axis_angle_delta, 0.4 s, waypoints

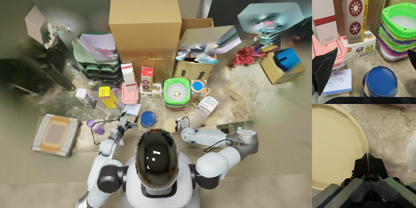R 368 -166 153, 46 12 -88, 24 -97 -1, 1. L 398 173 397, 82 -42 -39, -44 -90 3, 92. Camera 10 -2 1609, 35 1 -94, -3 -100 -2

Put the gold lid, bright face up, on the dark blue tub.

right position: 0.8 3.2 7.8; rotation: 0.26 -0.96 0.07 24.7; gripper: 0.0
left position: -1.8 -5.0 -0.9; rotation: 0.01 0.33 -0.94 25.2
